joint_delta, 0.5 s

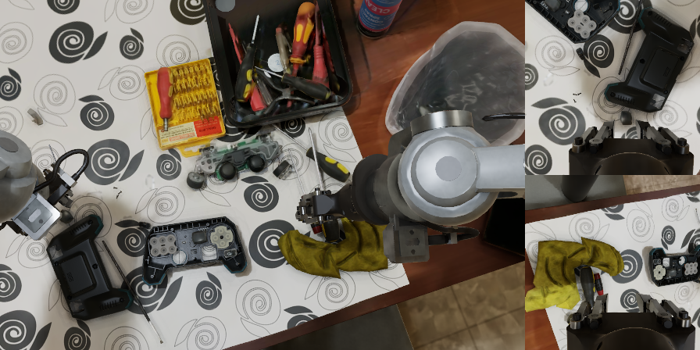R joints 29 28 -85 128 -20 5 -52, 325 -95 107, 12 32 -94, 20 92 34, 42. L joints -51 -67 133 -92 -12 -12 28, 457 251 34, 0 0 -100, -51 86 0, 32. Camera 231 11 999, 19 -6 -98, -33 -95 0

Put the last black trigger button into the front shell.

R500500500500500500500501 L520496501511508504490501
